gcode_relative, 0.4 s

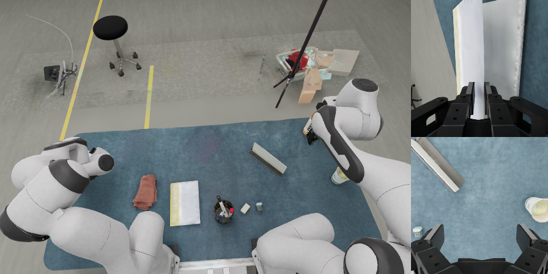R 351 -449 335, 0 0 -100, 2 -100 0, 81. L 434 626 68, 27 65 -71, -27 -66 -70, 11. Camera -108 28 1192, 52 -2 -85, -7 -100 -2

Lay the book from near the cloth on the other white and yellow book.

T1 G91 G1 X0.0 Y0.0 Z0.0 A0.0 B0.0 C0.0 S81.1
T2 G91 G1 X1.8 Y3.2 Z91.2 A0.0 B-0.2 C16.4 S0.0
